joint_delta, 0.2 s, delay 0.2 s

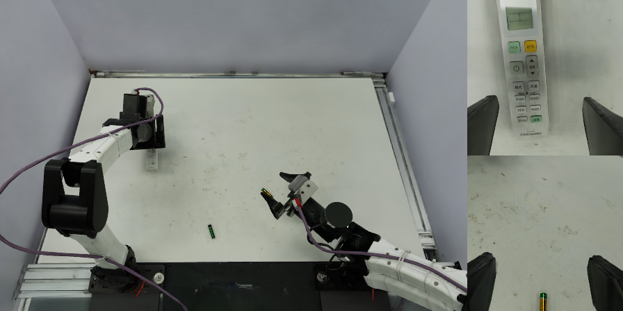R joints 51 39 7 31 6 -11, 204 -92 175, 71 70 0, 69 -70 20, 63. L joints -6 98 65 -25 -4 -8, 397 278 79, 55 2 -84, 6 -100 2, 62. Camera -159 13 945, 51 0 -86, -1 -100 -1

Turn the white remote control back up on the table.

R502496501524500491499 L517542552499498509499
